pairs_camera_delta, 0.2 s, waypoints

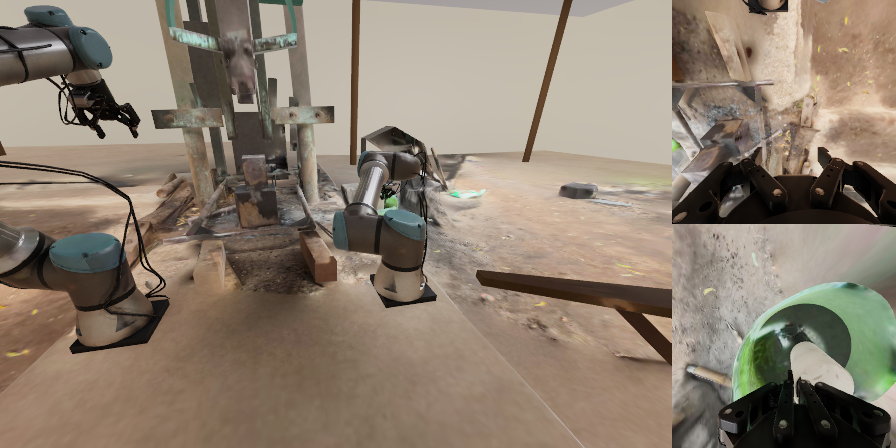R 308 -143 1690, 0 82 57, -100 1 -2, 6. L -685 -276 835, -9 64 76, -98 8 -19, 88. Camera 501, -1 -92 -38

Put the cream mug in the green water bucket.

R: position x=+2 y=+9 z=+3 rotation rx=+0.0 ry=-0.1 rz=+0.0 grip=-6
